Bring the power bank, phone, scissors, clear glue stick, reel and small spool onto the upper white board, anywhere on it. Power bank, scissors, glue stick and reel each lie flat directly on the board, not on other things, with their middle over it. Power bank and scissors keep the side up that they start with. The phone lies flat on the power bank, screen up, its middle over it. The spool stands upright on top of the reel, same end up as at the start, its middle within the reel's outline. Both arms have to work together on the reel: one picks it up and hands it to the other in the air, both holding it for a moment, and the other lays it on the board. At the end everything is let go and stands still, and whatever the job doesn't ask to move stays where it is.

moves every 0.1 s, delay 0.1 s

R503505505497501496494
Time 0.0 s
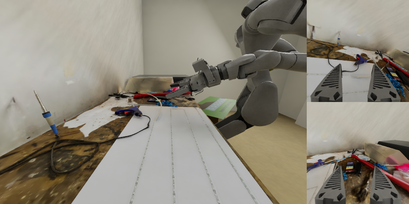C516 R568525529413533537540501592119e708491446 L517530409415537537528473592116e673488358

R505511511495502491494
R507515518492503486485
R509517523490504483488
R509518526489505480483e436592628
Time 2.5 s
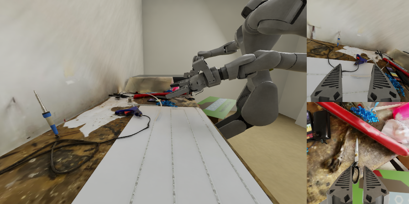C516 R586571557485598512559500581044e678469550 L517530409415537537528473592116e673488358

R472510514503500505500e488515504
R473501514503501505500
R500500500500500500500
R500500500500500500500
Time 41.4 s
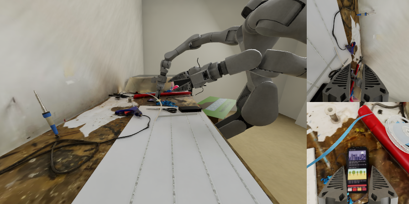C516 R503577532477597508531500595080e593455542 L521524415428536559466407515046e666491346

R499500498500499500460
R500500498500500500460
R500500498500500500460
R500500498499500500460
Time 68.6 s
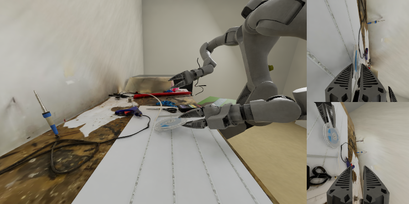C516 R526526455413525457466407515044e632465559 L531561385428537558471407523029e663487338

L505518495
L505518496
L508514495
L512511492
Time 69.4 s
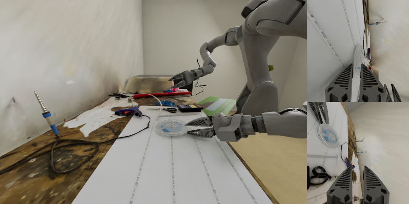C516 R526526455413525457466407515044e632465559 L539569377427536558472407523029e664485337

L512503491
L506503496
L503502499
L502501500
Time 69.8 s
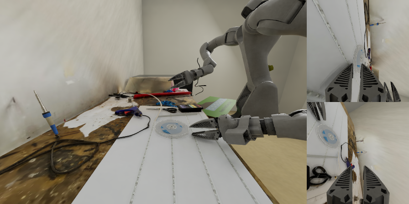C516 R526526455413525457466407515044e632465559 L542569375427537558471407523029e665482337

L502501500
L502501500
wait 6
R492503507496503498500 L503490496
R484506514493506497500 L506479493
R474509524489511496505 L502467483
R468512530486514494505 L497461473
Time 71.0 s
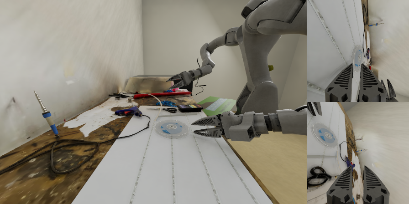C516 R519528460411525462463411527046e632469558 L543561371427537558471407523029e666477335

R466516532484515493506 L491464468
R465516532484515494500e500525493 L488469467
R466517532484515494505e499525492 L489478474
R468521533484516493500 L492484481
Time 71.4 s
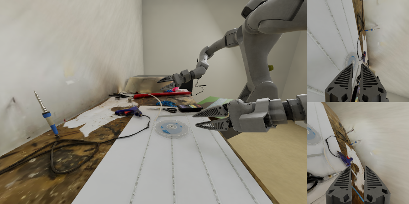C516 R504533474407527476464424555053e631476556 L539548358427537558471407523030e664469329

R467518532484515493505 L496492490
R465515530484515494500 L499498497
R464514532484515494505e489520489
R464515531484515494500e488521488
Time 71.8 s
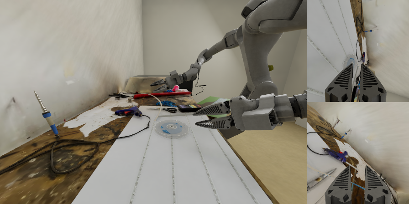C516 R489538488406531491474443578058e627483552 L538546356428538558471407524030e662467326

R468522530484515492505
R466518529484515493500
R463513530485515494505
R463514530485515494500e480516482
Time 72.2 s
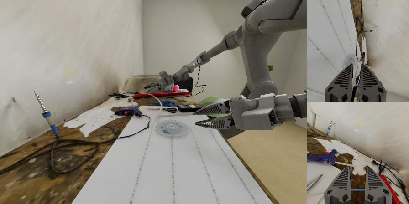C516 R476547502409542504488466593064e620489547 L538546356428537558471407523030e662467326

R463513529484514494505e479517480
R468522529484514492500
R468519529485514493505
R466514527486514494500
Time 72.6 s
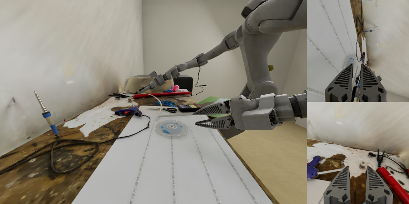C516 R461553515415551511507489599069e610493540 L538546356428537558471407523030e662467326

R473510521489511495500
R479505514493507497500
R488500507497503499500e490503489
R495497501e496503494
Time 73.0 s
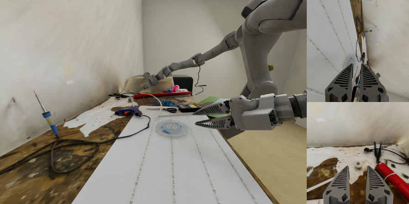C516 R452555522419557515518501598070e603494533 L538546356428537558471407523030e662467326

R501502499
hold
hold
hold
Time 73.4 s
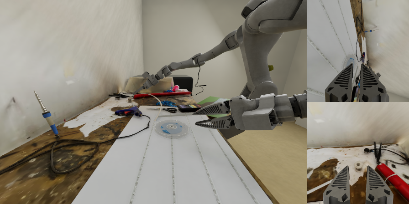C516 R453556522419557514518501598070e601495531 L538546356428537558471407523030e662467326

R493507502
R486515503
R482521503
R481524502
R481523502
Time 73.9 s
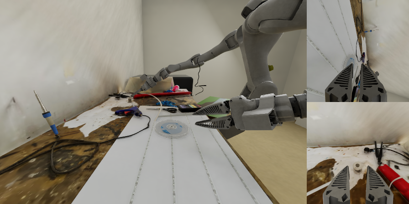C516 R446564524419557515518500598070e597496525 L538546356428537558471407523030e662467326

R481522501
R484516500
R488510499
R490506499
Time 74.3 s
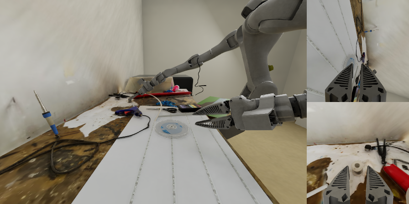C516 R441572525420558514518501598070e591497515 L538546356428537558471407523030e662467326

R491504500
R493501499
R496498499
R498496500500500500460
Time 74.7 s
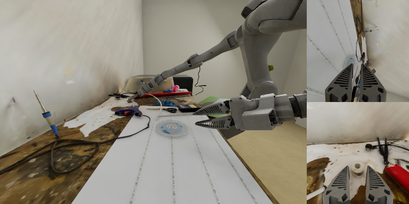C516 R439574525420558514518501598070e589497509 L538546356428537558471407523030e662467326

R498496501500500500460
R498497501501500500460
R499498501501501501460
R499498500500500501460
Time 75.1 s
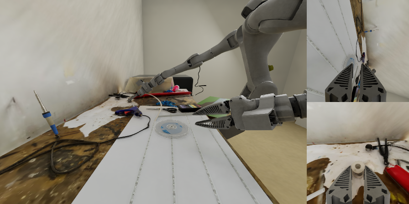C516 R439573524420557515518500598049e589496509 L538546356428537558471407523030e662467326

R499499501500500500460
R500489502
R499478500
R498463503
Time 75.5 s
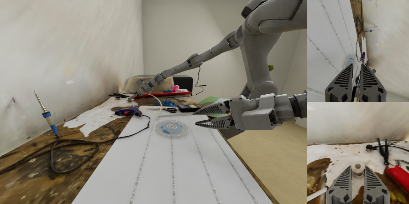C516 R439570524420558514518500598049e589495512 L538546356428537558471407523030e662467326

R499455504
R499461504e503492517
R499470505e502496509
R502490502
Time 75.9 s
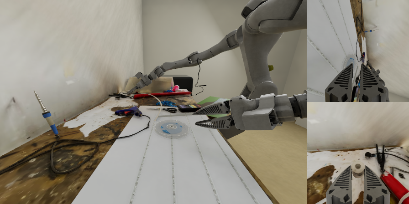C516 R438554524419557514518501598049e590492519 L538546356428537558471407523030e662467326

R501499502
R500500503
R500499502
hold
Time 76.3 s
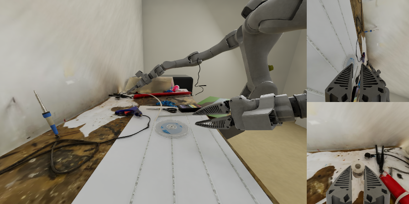C516 R439554524420558515518501598049e591492520 L538546356428537558471407523030e662467326

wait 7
R506500490500498500490
R512500480500496500490
R522503467500494500490
R529505458499493500490
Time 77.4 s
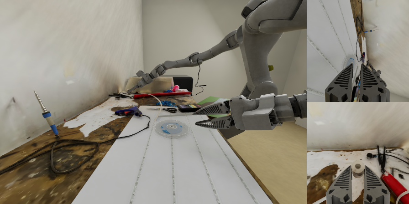C516 R442552517418556511513500599048e594494524 L538546356428537558471407523030e662467326

R532507453499492499490
R533507452500492499490
R533507451500492499490e519516504
R534509450499491498490e518517501
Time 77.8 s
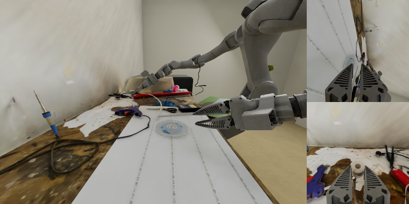C516 R454552497417556502502500600048e602498528 L538546356428537558471407523030e662467326

R533509450499491498490
R533507451500491499490
R532505451500492500490
R533507451500492499490
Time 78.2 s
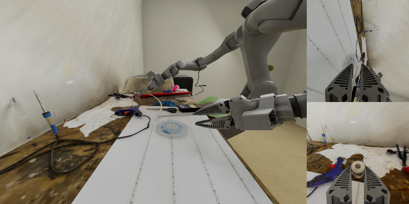C516 R466553477418556492490500599048e607503528 L538546356428537558471407523030e662467326

R533506450500491499490
R532506450500491499490e510514492
R532506450500491499490e510516489
R534506447499491499490
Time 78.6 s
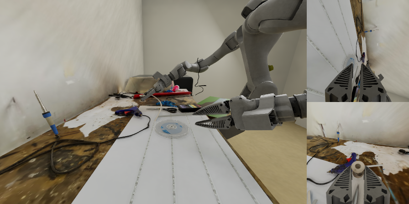C516 R478554458420557482478500597048e610506527 L538546356428537558471407523030e662467326

R533504448499491499490
R533505448500491499490
R532504448500491499490
R533504447500491499490e506515481
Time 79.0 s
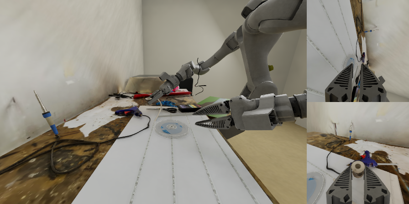C516 R490554438423557472466500594048e612511522 L538546356428537558471407523030e662467326

R533503448500491500490e507517478
R534504446499491499490
R534504447499491499490
R533503447499491499490
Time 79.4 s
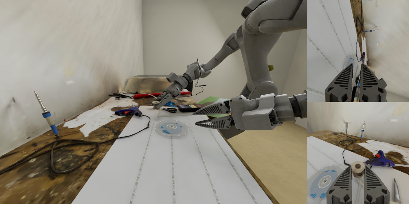C516 R502555418427557463455500589048e613515514 L538546356428537558471407523030e662467326

R533502447500491499490e505513474
R533502447500491500490e507514471
R532505450499491499490
R530509454499492499490
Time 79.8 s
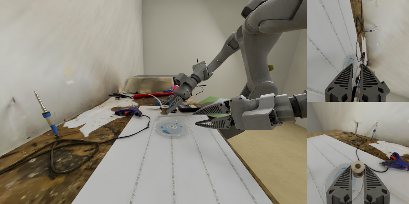C516 R514555398431557455445500583048e615519506 L538546356428537558471407523030e662467326

R519518471499495499490e510509485
R512525484499497499490e514509490
R508523493
R506516495
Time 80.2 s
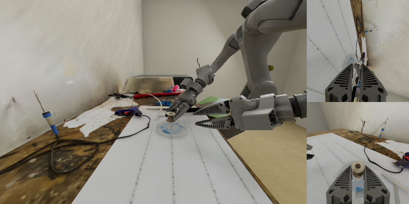C516 R519562391434557452441500581048e617522502 L538546356428537558471407523030e662467326

R503511497
R503511498
R504508498
R504505498
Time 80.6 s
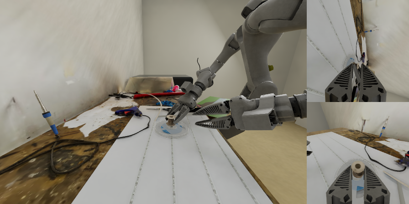C516 R518565391433557452441500581048e618522502 L538546356428537558471407523030e662467326

R504503497
R504503497
R504503497
R502501498
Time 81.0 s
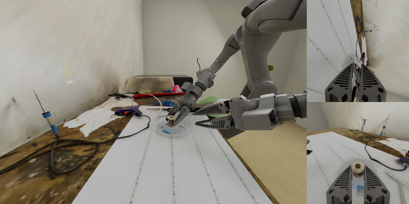C516 R519566390434557451441500581048e619522502 L538546356428537558471407523030e662467326

hold
hold
R501501499500500500525
R501501499500500500525
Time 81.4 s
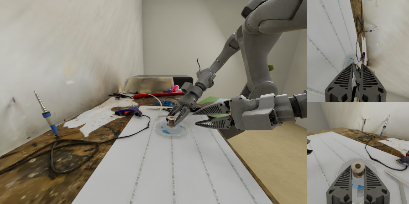C516 R519566390434557451441500581049e619522502 L538546356428537558471407523030e662467326

R501500499500500500523
R501500500500500500505
R500500500
hold
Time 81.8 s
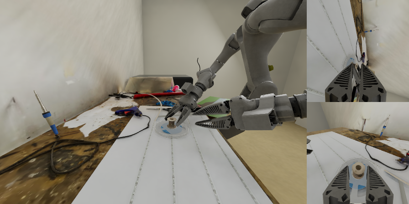C516 R519566390434557451441500581072e619522502 L538546356428537558471407523030e662467326

hold
R503490501
R505481503
R506473507499500501500
R508470509498500503500
R511466511496500505500e519504513
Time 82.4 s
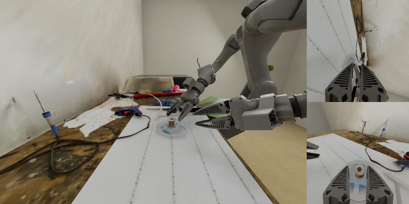C516 R522556391433555450440500580072e621522504 L538546356428537558471407523030e662467326

R514464513495500507500e527505516
R515475510496500506500
R511481509496500505500
R506490505498500502500
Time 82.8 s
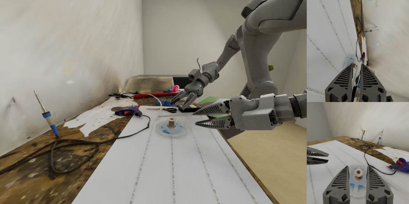C516 R526544395428545447441500580072e627523509 L538546356428537558471407523030e662467326

R503499502
hold
hold
hold
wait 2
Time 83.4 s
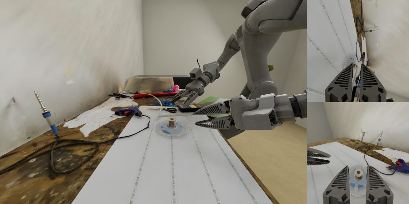C516 R528544396428545447440500580072e628523511 L538546356428537558471407523030e662467326

hold
hold
hold
hold
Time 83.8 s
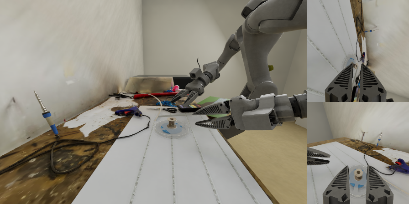C516 R527543396428545447440500580072e628523511 L538546356428537558471407523030e662467326

hold
hold
hold
hold
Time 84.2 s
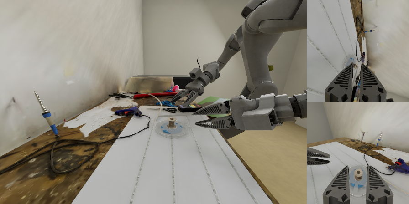C516 R527543396428545447440500580072e628523511 L538546356428537558471407523030e662467326

done
